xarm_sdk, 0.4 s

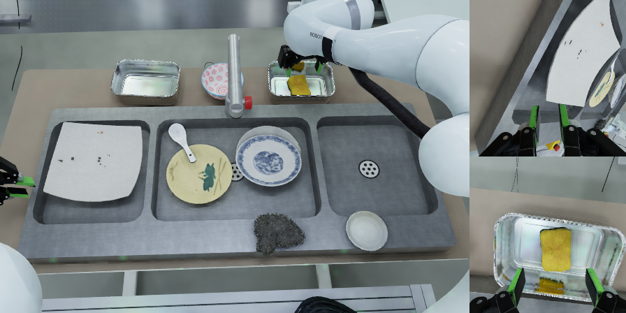R 686 -221 84, 5 0 -100, 14 -99 1, 76. L 348 446 108, 21 -61 -76, 54 -57 61, 25. Camera -4 4 878, 48 -3 -88, -4 -100 2
right.set_servo_cartesian([686.4, -220.9, 83.6, 179.7, -2.6, 8.0])
right.set_gripper_position(801)
left.set_servo_cartesian([347.7, 446.3, 108.1, 141.0, 12.2, 33.9])
left.set_gripper_position(257)

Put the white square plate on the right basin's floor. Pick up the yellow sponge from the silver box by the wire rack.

right.set_servo_cartesian([687.2, -223.2, 45.7, 180.2, -2.7, 9.0])
right.set_gripper_position(805)
left.set_servo_cartesian([358.4, 422.6, 76.7, 141.1, 12.1, 34.0])
left.set_gripper_position(263)
